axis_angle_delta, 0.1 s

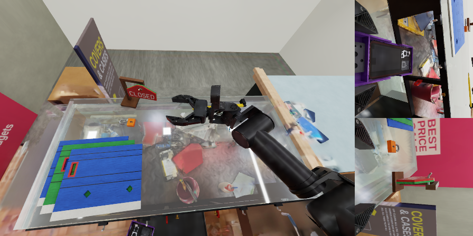R 469 10 212, 29 93 -22, 96 -29 1, 88. L -80 164 103, 83 -28 -48, -32 -95 0, 84. Camera 164 26 656, 50 -10 -86, -8 -99 7

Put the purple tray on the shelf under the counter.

right position: 1.0 0.8 0.0; rotation: 0.42 0.05 0.91 1.1; gripper: 8.8
left position: 0.1 -0.2 0.2; rotation: -0.63 -0.63 -0.45 0.5; gripper: 6.8
